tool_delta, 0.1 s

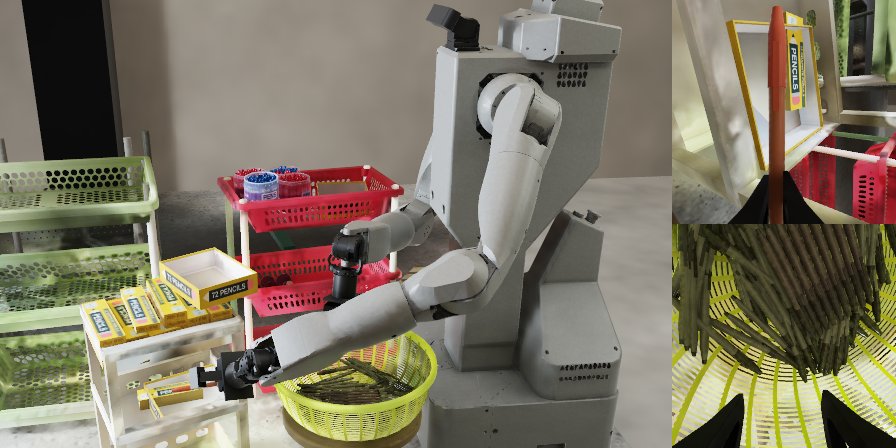R 11 842 1546, -8 97 -21, -39 -22 -89, 47. L -257 885 1392, -52 60 61, -16 -77 62, 8. Camera 1286, 0 34 94, 100 0 0

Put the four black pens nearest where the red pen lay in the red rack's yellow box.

R520520527512501475501 L511505513499499500492
